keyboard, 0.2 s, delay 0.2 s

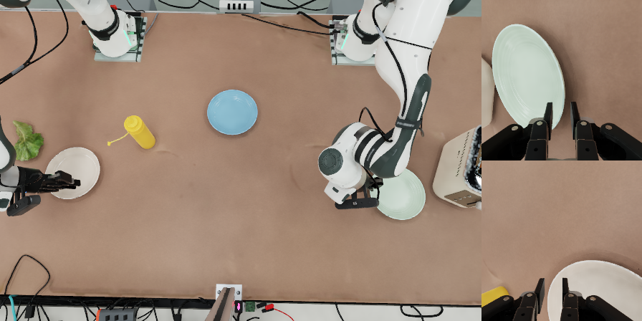R -561 951 233, 51 85 13, -82 52 -24, 24. L 443 985 227, 60 80 -2, -80 60 2, 23. Camera 1051, 0 95 32, 100 0 0

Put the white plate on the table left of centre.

R> a28 w8 e1 x1
